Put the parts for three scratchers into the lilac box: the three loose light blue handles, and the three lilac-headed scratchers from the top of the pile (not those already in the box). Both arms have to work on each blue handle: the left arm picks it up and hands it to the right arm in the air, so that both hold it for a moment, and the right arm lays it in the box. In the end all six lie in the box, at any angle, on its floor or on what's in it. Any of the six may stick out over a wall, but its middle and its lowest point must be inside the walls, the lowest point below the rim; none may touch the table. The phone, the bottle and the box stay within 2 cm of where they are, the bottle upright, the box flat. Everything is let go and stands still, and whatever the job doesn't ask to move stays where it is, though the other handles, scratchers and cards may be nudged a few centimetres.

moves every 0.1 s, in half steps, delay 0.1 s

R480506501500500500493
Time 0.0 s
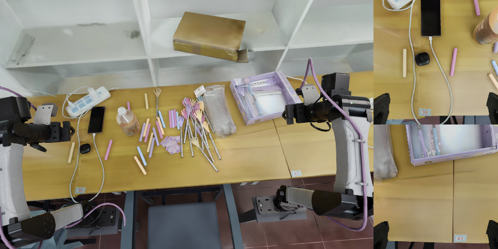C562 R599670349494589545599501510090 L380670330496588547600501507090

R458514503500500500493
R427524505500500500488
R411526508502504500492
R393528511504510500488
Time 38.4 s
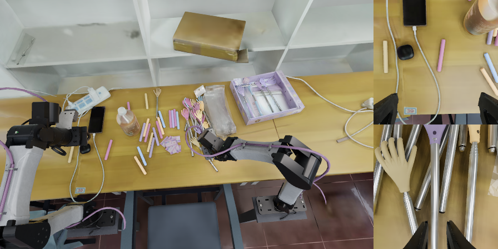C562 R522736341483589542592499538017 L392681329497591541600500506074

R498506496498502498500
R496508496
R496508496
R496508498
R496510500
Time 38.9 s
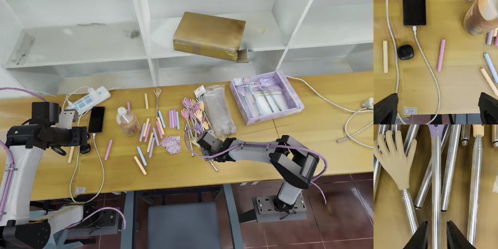C562 R522738340485590541593499538017 L392681329497591541600500506074

R498514502
R498518502
R500518500
R500518500
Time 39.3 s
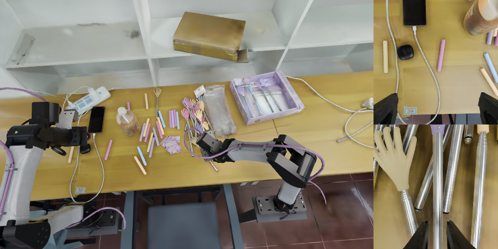C562 R521740340485590541593499537017 L392681329497591541600500506074

R500514500
R500512500
R500508500
R500506500
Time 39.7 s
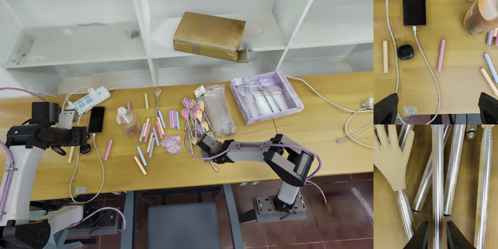C562 R521742340485590541593499537017 L392681329497591541600500506074

R500504500
hold
hold
hold
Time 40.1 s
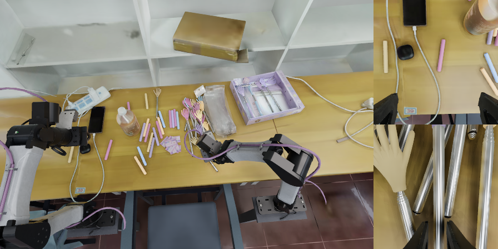C562 R521742340484590542593499537017 L392681329497591541600500506074

hold
R502502498498502500484
R502502500500502500484
R500500500500500500493
R500500500500500500493
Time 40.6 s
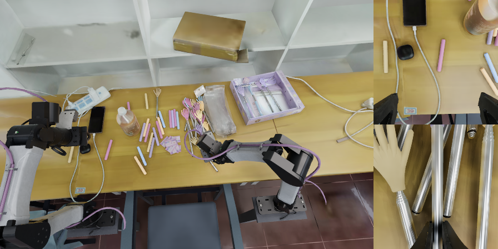C562 R521743340484590542593499537009 L392681329497591541600500506074

R500482500500500500493
R500464500
R500438500
R500412500
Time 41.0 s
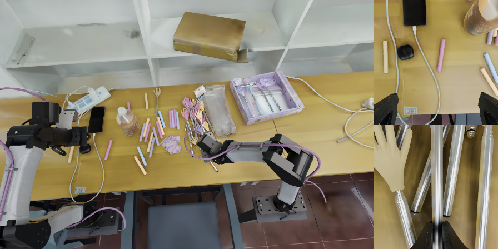C562 R522742340486590541593498537009 L392681329497591541600500506074

R494372504505500508493
R492348505511500515493
R517352523511500515493
R543368541511502515493
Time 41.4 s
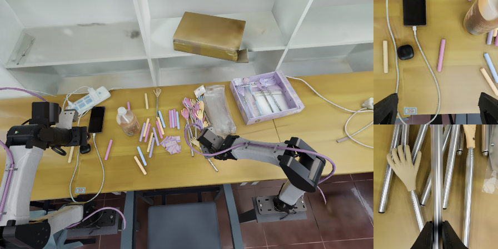C562 R521725340481588544593502537009 L392681329497591541600500506074

R584416570506502506493 L518518503498496500492
R610452593 L536538508498490498492
R618478600498498500493 L567568514496480498488
R614490596496492500493 L585586524498470498492
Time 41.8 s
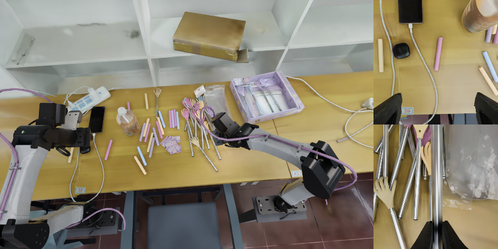C562 R535717353483587547595502530009 L396685329497592539600500506065

R606494593498488500493 L598600533500460498488
R600496599498486502493 L602610541502450498491
R595494607500486502493 L603614545504444498480
R595486614502486504493 L605612547506442498484
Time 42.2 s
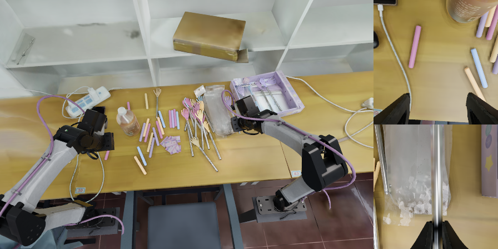C562 R557720368488589543597501525009 L414703331493594532599502516048

R597484615504486504493 L593606544506444498484
R599486613502486504493 L584600540508446497491
R599492609500486502493 L556586532508458497495
R601494605500486502493 L538572527510468497500
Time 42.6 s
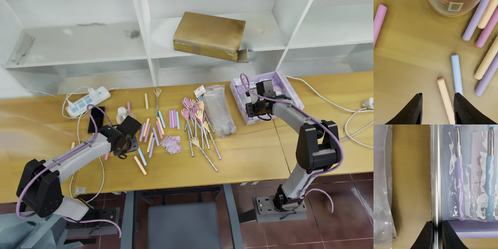C562 R578721390490590543597500523009 L431724335485595527593503538028

R598494599500488502493 L519568521510478499500
R594494590498490502493 L507572513506486502500
R577492575498490504493 L500558504504492504500
R560490560498490504493 L498538504502496504500
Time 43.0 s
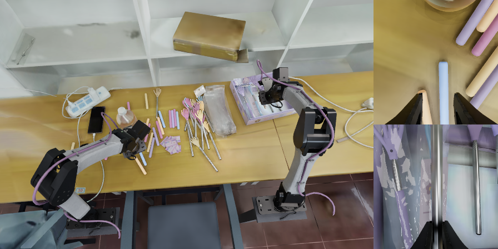C562 R594723405492590542597498523009 L434733337485594529589501545028

R530490528498490506493 L498516504
R507488509498490506493 L498510504
R492486497499490508493 L494510498
R490482501501492508493 L492510495498498506500
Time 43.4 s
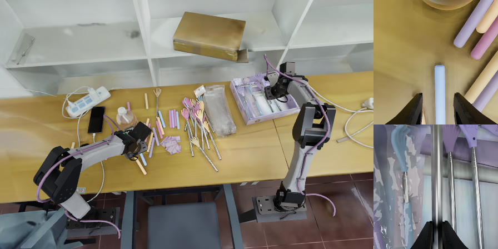C562 R601724410492591540597498524009 L435735338486594531589498545028

R492482505504492506493 L490510493498498506500
R494482506504494506493 L490510493498498506500
R496482506504494506493 L490510493498498506500
R500488504 L492508493498498506500
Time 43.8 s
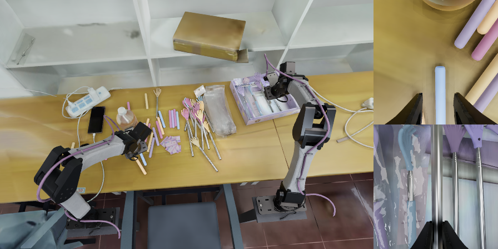C562 R600723410489591540596500526009 L434736338485594531589499546028

R502492502 L494504496
L496502496
hold
hold
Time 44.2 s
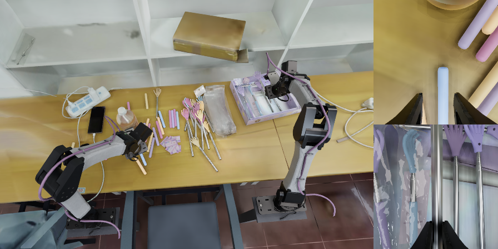C562 R600722410487590541596502528009 L434736338483594531588501547028

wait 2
R500518500 L504502498
R500534500 L508504499
R500558500 L512506499
R500580498 L514506501
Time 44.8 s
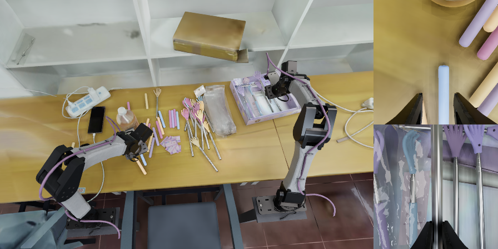C562 R600724410487590541596501528009 L434737337483594530589502546028

R500588500 L512516503
R502584502 L510526507
R502564506 L507526509
R502548506 L505524508
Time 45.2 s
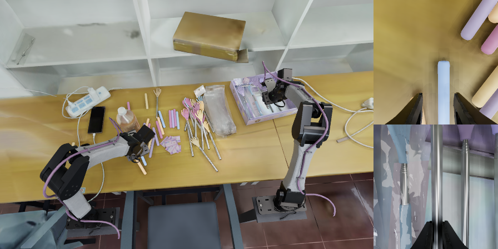C562 R600736409487591539596502528009 L435741336481594528589504546028

R502532506 L505518510504502496500
R502526504 L507514511504502494500
R500522500 L507514511504502496500
R500522498 L505514510
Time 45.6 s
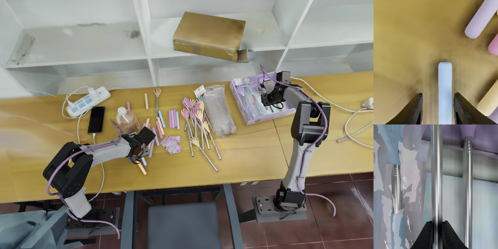C562 R600738411487590541596501528009 L435744336482594529589503546028

R500520494 L505510508
R500520494 L505506508
R501520492 L503502508
R501520492 L503502508
